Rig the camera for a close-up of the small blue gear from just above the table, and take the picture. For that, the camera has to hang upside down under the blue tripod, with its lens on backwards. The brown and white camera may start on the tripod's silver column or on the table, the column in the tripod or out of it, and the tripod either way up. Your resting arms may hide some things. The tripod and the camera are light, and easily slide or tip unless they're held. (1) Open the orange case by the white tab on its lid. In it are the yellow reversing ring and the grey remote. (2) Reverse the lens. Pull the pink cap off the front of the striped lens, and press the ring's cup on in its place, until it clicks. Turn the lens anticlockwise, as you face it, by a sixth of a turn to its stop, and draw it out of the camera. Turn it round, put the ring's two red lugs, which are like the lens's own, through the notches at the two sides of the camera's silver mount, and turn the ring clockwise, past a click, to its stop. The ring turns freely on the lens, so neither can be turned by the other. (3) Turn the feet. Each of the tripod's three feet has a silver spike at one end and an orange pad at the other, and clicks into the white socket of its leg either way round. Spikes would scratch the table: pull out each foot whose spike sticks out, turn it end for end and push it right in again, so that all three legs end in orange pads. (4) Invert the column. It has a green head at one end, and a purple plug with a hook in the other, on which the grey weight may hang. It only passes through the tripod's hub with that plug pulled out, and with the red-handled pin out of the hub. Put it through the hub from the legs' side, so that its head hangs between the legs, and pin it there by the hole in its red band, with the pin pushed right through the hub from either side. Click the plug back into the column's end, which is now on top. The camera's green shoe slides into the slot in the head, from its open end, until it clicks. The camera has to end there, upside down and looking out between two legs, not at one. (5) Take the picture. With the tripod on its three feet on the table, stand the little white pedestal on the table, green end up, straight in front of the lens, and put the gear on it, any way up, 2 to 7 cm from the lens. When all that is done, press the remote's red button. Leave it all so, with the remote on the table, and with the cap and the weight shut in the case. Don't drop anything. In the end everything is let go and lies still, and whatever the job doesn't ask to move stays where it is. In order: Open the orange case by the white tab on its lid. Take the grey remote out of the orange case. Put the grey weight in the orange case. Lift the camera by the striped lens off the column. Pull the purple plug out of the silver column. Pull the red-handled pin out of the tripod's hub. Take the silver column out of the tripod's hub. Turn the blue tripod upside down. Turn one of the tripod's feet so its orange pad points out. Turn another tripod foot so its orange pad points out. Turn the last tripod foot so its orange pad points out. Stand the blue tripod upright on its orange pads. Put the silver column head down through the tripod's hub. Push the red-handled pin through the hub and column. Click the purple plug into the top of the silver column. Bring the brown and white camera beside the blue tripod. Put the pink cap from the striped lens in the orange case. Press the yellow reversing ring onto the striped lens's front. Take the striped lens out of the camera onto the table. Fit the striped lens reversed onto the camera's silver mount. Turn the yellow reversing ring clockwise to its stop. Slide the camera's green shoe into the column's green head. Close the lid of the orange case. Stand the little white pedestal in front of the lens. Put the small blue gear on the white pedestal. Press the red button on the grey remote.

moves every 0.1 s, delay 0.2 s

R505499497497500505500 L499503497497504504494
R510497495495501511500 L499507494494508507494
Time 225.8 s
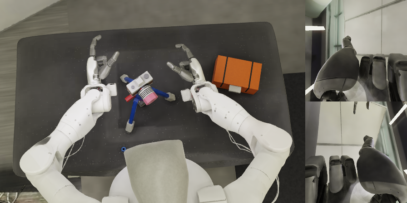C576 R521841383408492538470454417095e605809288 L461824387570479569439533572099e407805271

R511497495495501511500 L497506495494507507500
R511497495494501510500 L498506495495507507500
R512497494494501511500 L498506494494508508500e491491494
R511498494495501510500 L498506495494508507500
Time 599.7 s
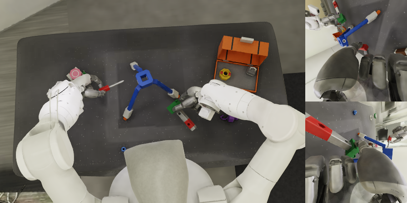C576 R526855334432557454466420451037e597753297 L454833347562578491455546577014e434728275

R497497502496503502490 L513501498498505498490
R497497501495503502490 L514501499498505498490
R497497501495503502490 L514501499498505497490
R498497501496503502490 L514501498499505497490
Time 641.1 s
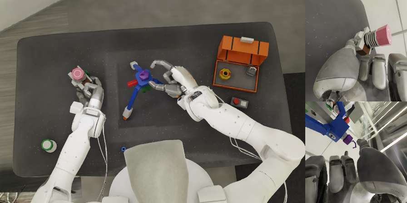C576 R502818357404524511490508401049e612805283 L429864362436526572574495567059e411830239

R503500499501499498500 L505492495502502501490
R504503498501498497500 L506490494503503502490
R504504498501497496500 L506489494504503502490
R504503498501497496500 L507490494504503501490
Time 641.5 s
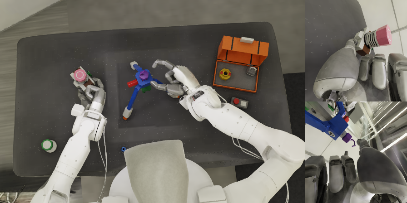C576 R504818356404526510492508401049e614804282 L432860359439522576577494564059e410830236

R504503498501497496500 L507490493503503501490
R504503497501497496500 L507489493503503501490
R504503497502497497500 L506489494504503501490
R503503498502497497500 L506490494504503501490
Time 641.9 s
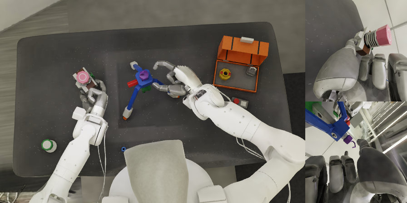C576 R505819355405532506497510401049e615802282 L435856356442518579580493560059e408828233

R504504498501497496505 L507490494503503502490
R504503498501497496505 L507489493503503502490
R504503498501497496500 L507489493503503501490
R504504498501497497500 L506489494503503501490
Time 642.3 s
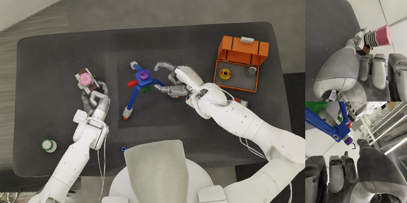C576 R507820354407536502502512401052e616801281 L438852354446513583583492556059e406827231

R504504498501497497500 L507489494504503501490
R504503497501497496500 L507489493504503501490
R504503498501497496500 L507490493503503501490
R503503498501497496500 L506490494503503502490
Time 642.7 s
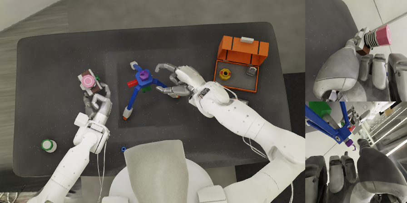C576 R508822353409541498508513401052e617799281 L442848351449509586585490551059e404825229

R504503498501497496500 L507489494504503502490
R504503497501497497500 L507489493503503501490
R504504497501497497500 L507490493503503501490
R504504498502497496500 L507490494503503501490
